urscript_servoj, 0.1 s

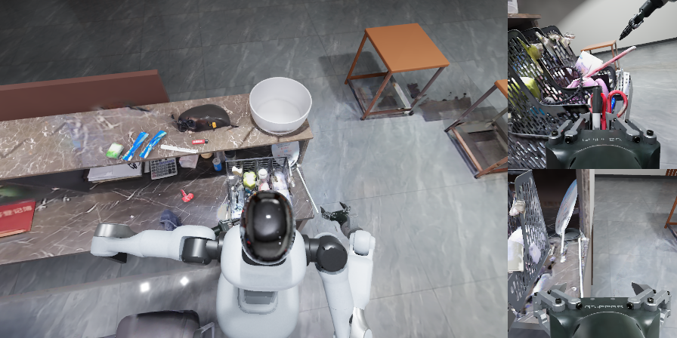R joints -120 72 72 134 20 -33 -37, 306 -351 155, 79 20 -58, 25 -97 1, 102. L joints 66 -6 49 -119 -10 -32 -20, 217 105 95, 48 -83 -27, -87 -44 -22, 25. Camera -173 28 1382, 48 2 -88, 4 -100 0
servoj([-2.0891, 1.2598, 1.2484, 2.3428, 0.3483, -0.5715, -0.6473]) # right
rq_move(0) # right
servoj([1.1557, -0.1116, 0.8553, -2.0790, -0.1829, -0.5640, -0.3431]) # left
rq_move(192) # left

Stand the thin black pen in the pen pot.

servoj([1.1578, -0.1124, 0.8578, -2.0768, -0.1862, -0.5641, -0.3427]) # left
rq_move(189) # left
